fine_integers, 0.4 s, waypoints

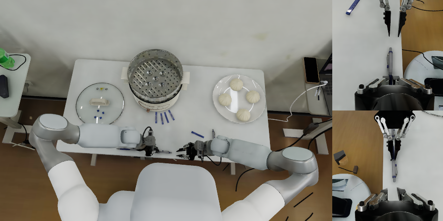R 328 -72 28, 0 64 -77, 100 1 0, 21. L 333 37 12, 1 -42 -91, -100 -2 0, 8. Camera 59 -9 1381, 35 1 -93, 7 -100 1
32802,-7183,2812,-18116,-18227,-6584,2137,33323,3719,1204,20007,-19618,4499,800

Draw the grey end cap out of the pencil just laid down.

32939,-6406,2658,-18089,-18236,-6621,2268,33268,3739,970,20017,-19647,4471,0
